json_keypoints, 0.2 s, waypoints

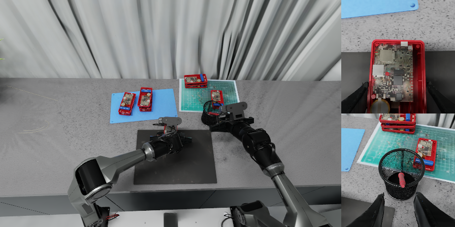R 329 -212 160, 78 18 -59, 23 -97 1, 31. L 300 -1 46, 58 0 -82, -2 -100 -2, 60. Camera -95 18 821, 56 -2 -83, -1 -100 2
{"right": {"points": [234.6, -233.4, 231.7, 322.8, -187.0, 160.1, 334.6, -236.5, 160.7]}, "left": {"points": [230.8, -1.0, 144.3, 299.2, -40.5, 45.5, 300.9, 39.1, 47.1]}}

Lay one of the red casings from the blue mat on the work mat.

{"right": {"points": [234.6, -233.5, 231.5, 322.9, -187.6, 160.1, 334.5, -235.9, 160.6]}, "left": {"points": [191.6, 2.8, 131.9, 262.2, -22.0, 32.2, 261.6, 45.4, 38.0]}}
